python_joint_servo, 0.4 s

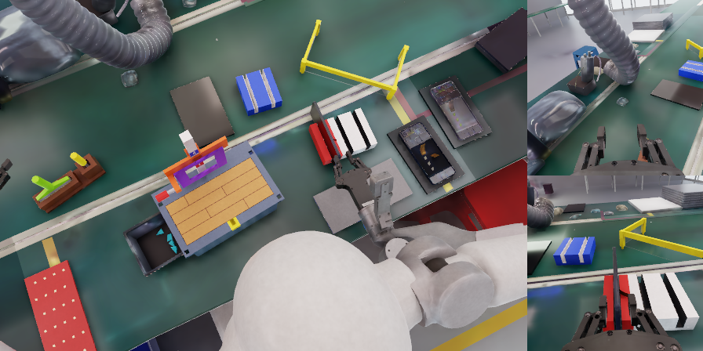R joints -47 71 -30 -132 25 -32 -65, 300 -273 100, 99 -7 -16, -8 -100 -1, 25. L joints -42 57 10 -59 -34 10 -76, 542 412 291, 65 -72 -24, -76 -64 -16, 39. Camera 90 43 1037, 26 -12 -96, -42 -91 0
right.servo_j([-0.818, 1.239, -0.519, -2.310, 0.431, -0.553, -1.135])
right.gripper.move(0.025)
left.servo_j([-0.726, 1.002, 0.171, -1.029, -0.587, 0.179, -1.332])
left.gripper.move(0.039)

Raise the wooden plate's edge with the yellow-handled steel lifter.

right.gripper.move(0.026)
left.servo_j([-0.750, 0.989, 0.213, -1.030, -0.585, 0.194, -1.327])
left.gripper.move(0.040)
